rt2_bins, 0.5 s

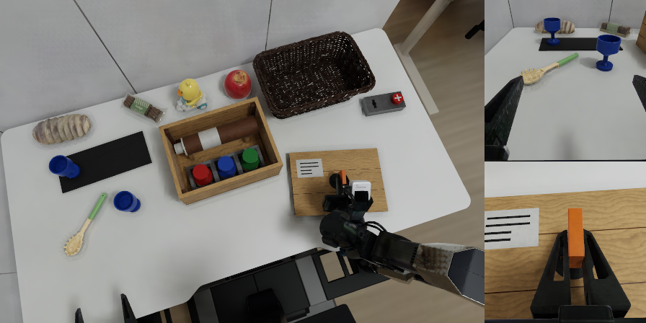R 225 -289 59, 87 -30 -40, -32 -95 0, 10. L 120 331 111, 100 0 0, 0 -100 2, 92. Camera 132 9 855, 26 -9 -96, -31 -95 0

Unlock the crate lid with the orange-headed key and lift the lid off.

0 129 128 128 128 126 127 171 128 128 128 128 128 128 0
